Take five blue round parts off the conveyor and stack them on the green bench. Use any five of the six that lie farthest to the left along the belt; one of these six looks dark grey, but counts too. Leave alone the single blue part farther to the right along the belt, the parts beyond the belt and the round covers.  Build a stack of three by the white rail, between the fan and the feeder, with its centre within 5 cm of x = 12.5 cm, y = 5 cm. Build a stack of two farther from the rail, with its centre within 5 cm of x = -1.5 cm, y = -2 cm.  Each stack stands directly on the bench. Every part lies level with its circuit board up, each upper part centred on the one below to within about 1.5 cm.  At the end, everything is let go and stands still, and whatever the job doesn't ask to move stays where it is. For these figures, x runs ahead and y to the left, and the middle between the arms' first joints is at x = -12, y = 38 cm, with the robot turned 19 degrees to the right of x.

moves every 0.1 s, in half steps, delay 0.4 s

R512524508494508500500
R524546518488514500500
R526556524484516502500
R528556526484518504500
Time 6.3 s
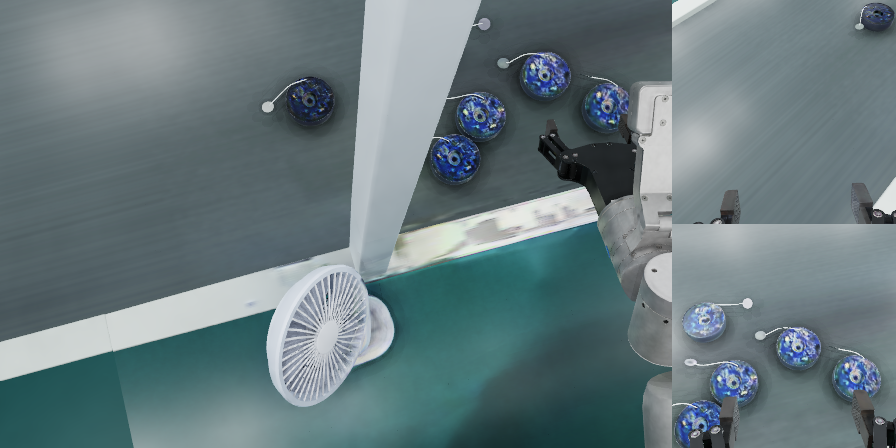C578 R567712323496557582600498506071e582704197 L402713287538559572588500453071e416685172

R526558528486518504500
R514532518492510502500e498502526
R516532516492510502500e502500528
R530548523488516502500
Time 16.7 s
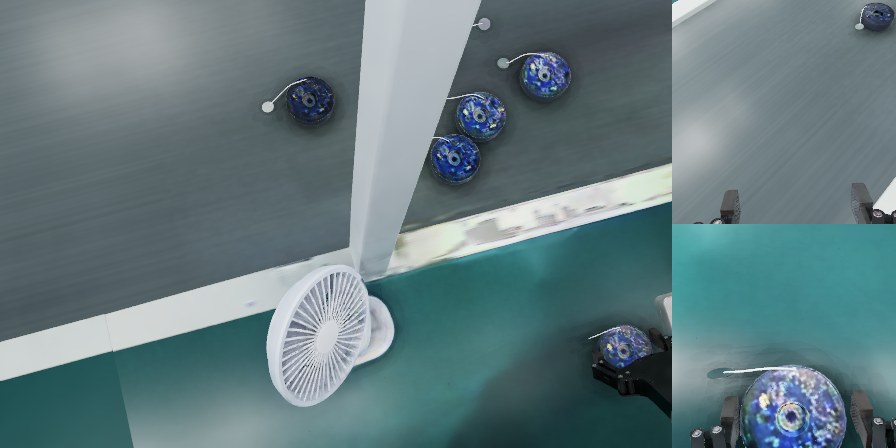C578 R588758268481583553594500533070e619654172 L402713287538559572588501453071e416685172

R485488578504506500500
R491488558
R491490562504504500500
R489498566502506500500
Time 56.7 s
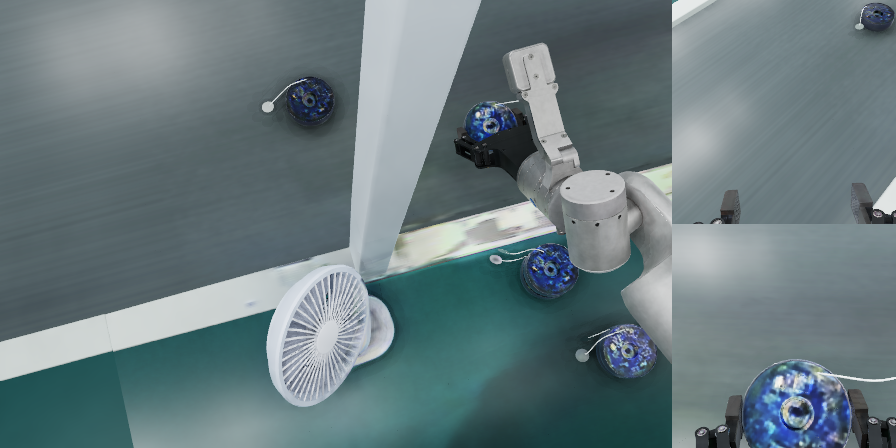C578 R548744334478574563594500533065e608684226 L402713287538559572588501453071e416685172

R527500450498494498490
R525492440500492500490
R535496431498492498490
R525500450e523464462
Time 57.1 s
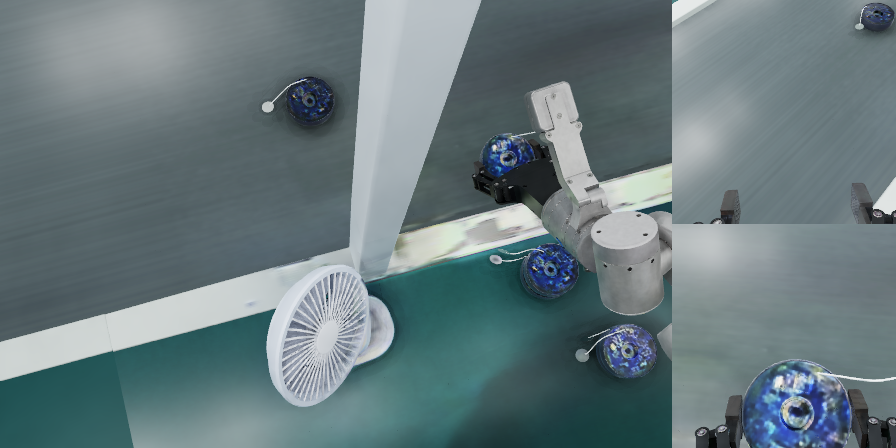C578 R552743323475574562593500537065e616678217 L402713287538559572588501453071e416685172

R525502450498496498490e519460464
R525502436500492500490
R533506431498492498490
R527508448496494498490
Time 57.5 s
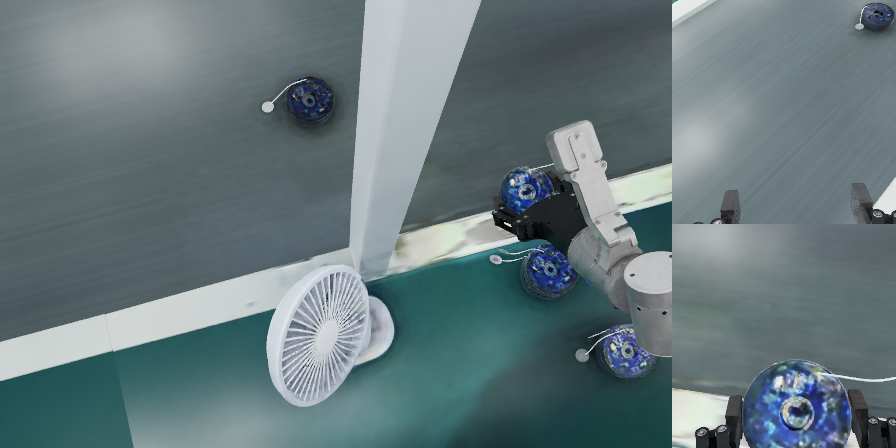C578 R557741312472574561591500542065e622668210 L402713287538559572588501453071e416685172

R519518462
R515524468500496500490
R513528468
R514524472498498498490
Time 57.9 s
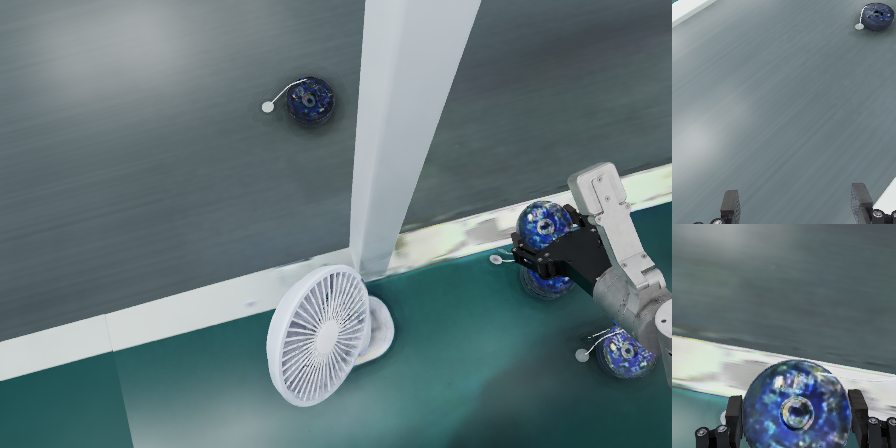C578 R561741301469574560589500546065e626659203 L402713287538559572588501453071e416685172

R510518478
R508516482498498500490
R506514486
R508512486
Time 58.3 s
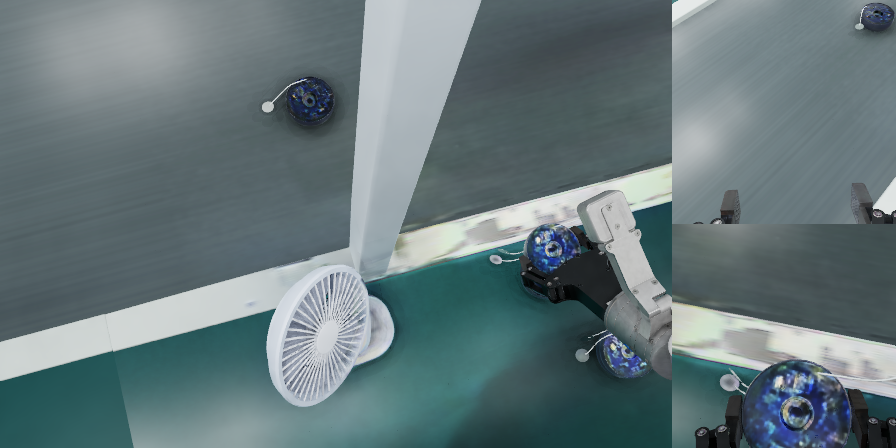C578 R564745295467574559588500548065e627654202 L402713287538559572588501453071e416685172

R506514490
R504518494
R500512498
R498506498
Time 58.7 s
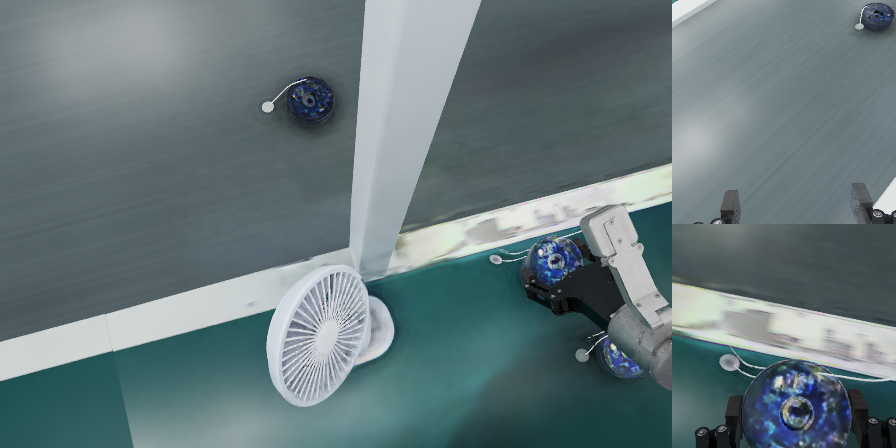C578 R565747293467574559587500549065e628653201 L402713287538559572588501453071e416685172

hold
hold
hold
hold
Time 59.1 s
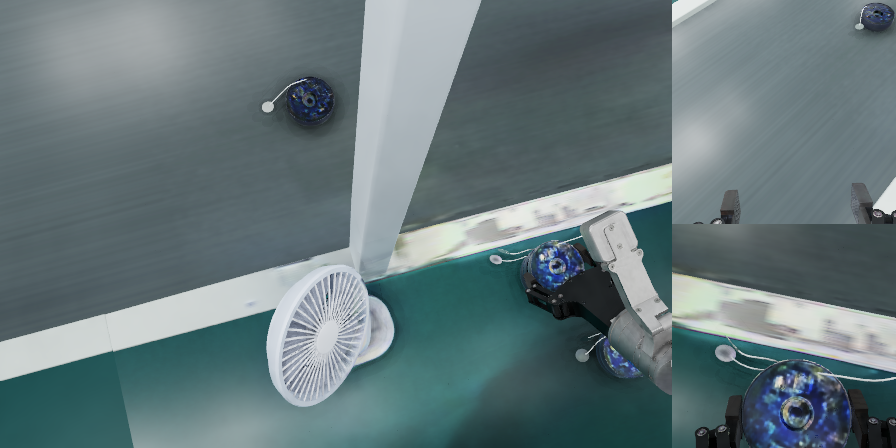C578 R566750292467574559587500549065e627653201 L402713287538559572588501453071e416685172

R500504500
R500506500
R500500500
R500500500
R500498500
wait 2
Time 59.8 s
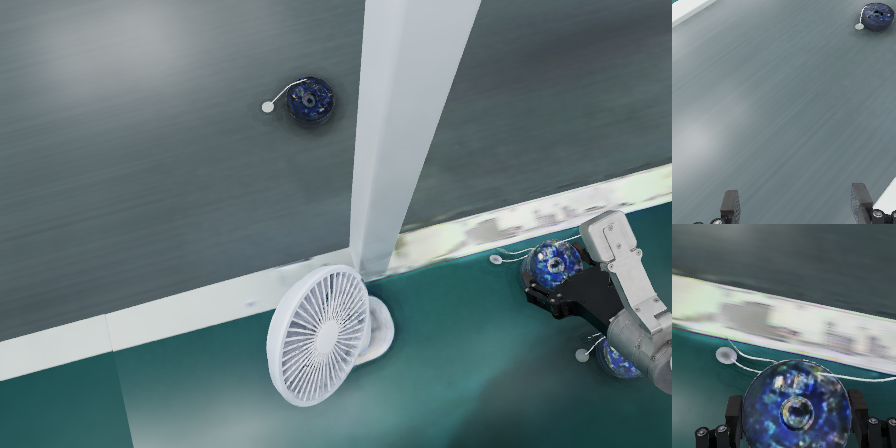C578 R565750292467574559587500549065e627654201 L402713287538559572588501453071e416685172

hold
hold
R502500500502500500514
R502500500502500500507
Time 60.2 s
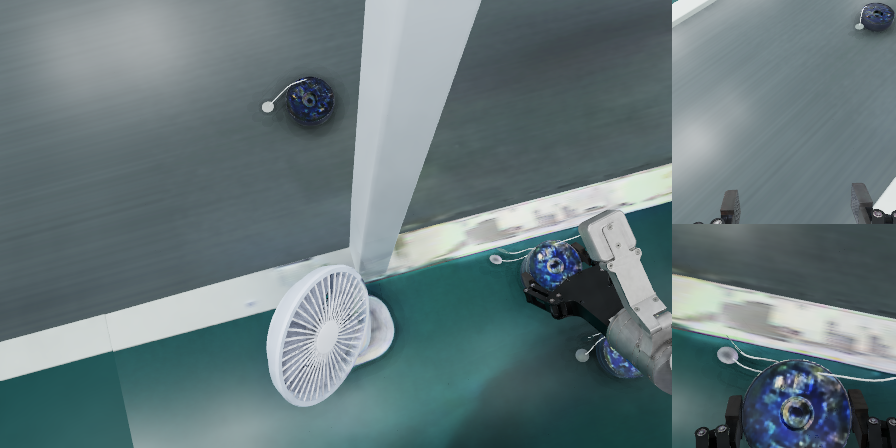C578 R565750292467574558587500549065e627654201 L402713287538559572588501453071e416685172

R502500500500500500505
hold
hold
hold
hold
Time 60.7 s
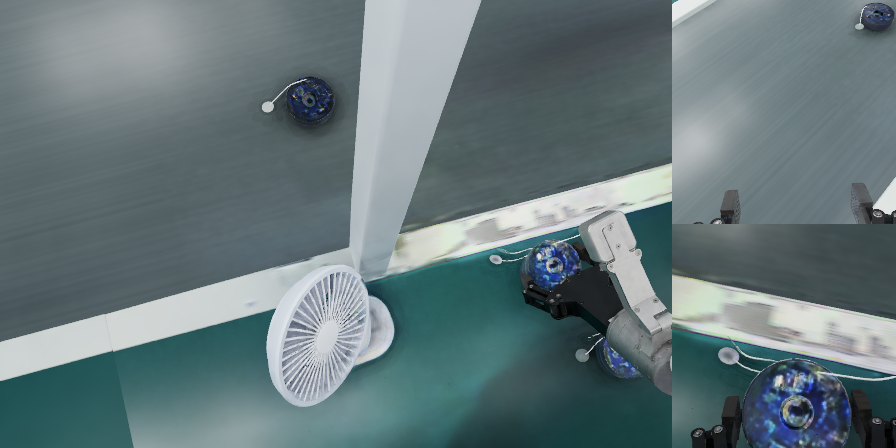C578 R565750292467574559587500549069e627654201 L402713287538559572588501453071e416685172

R500482502
R500464500
R506442494496494496500
R512432486492490492500
R518430482488484488500
R522434474482478486500
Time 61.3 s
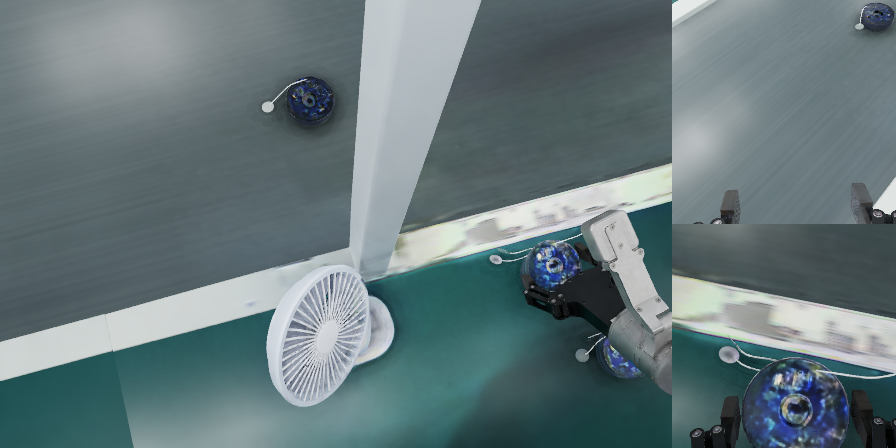C578 R565748292466574558587501549070e628651201 L402713287538559572588501453071e416685172

R526438476482478484500
R526440478484480484500
R522442476486478484500
R524444476486478484500
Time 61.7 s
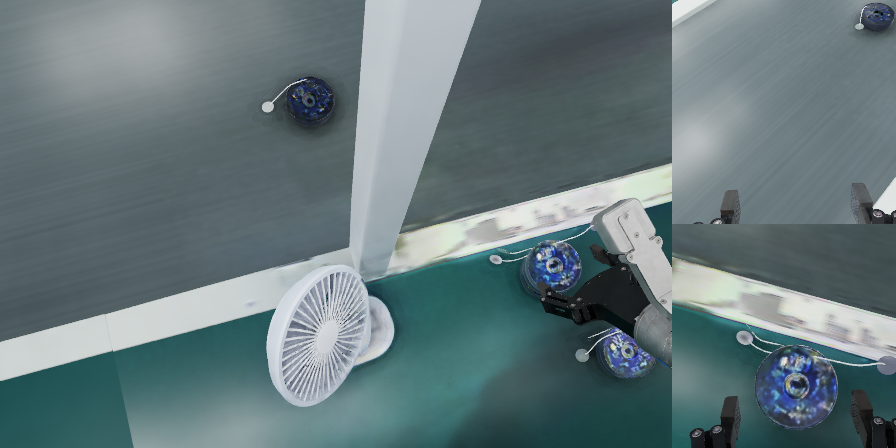C578 R567736287466581548582501557070e629637201 L402713287538559572588501453071e416685172

R516466488492488490500
R506488502
hold
hold
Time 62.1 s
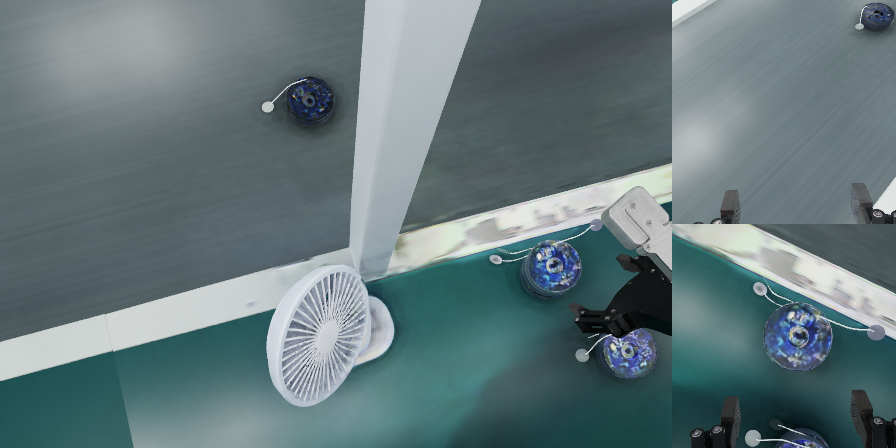C578 R572724281469590531572501569070e628625200 L402713287538559572588501453071e416685172

hold
hold
hold
hold
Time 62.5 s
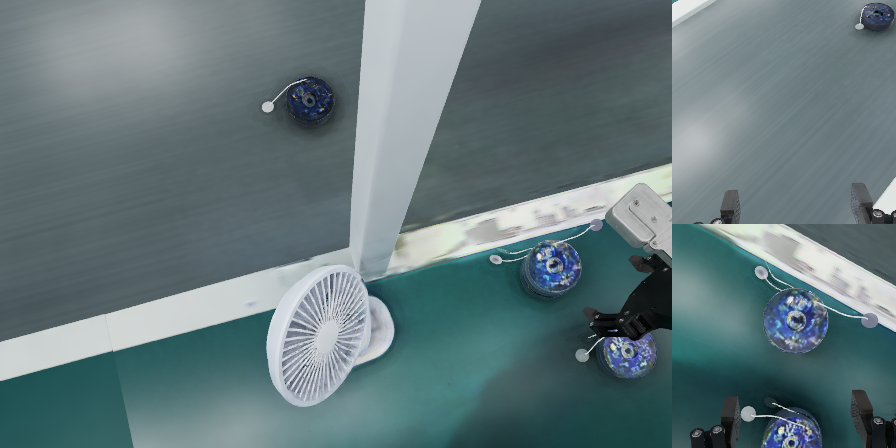C578 R574722280470591529570500571070e628622200 L402713287538559572588501453071e416685172

hold
hold
hold
hold
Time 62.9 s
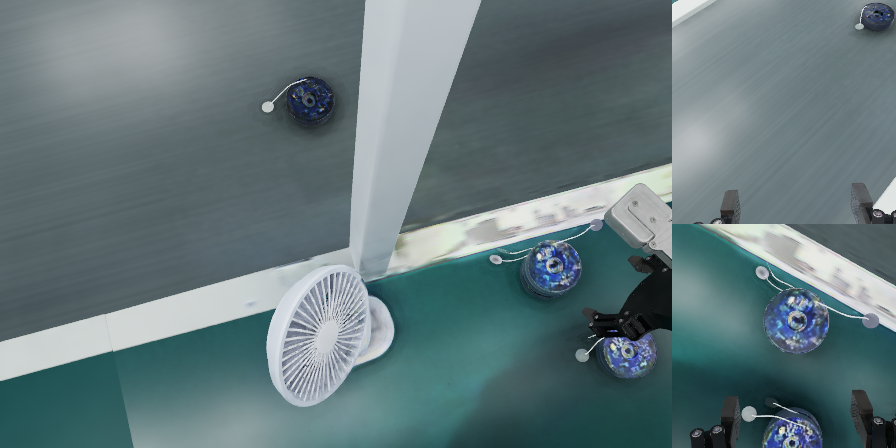C578 R574722280470591529570500571070e628622200 L402713287538559572588501453071e416685172

hold
hold
hold
hold
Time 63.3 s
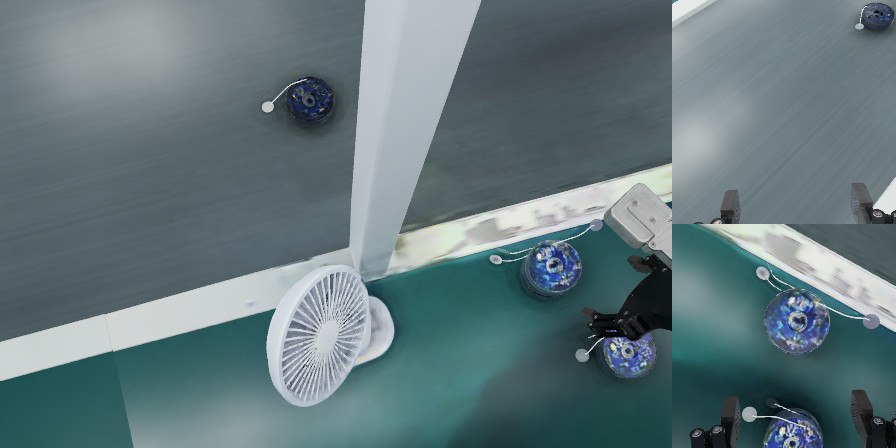C578 R574722280470591529570500571070e628622200 L402713287538559572588501453071e416685172

done
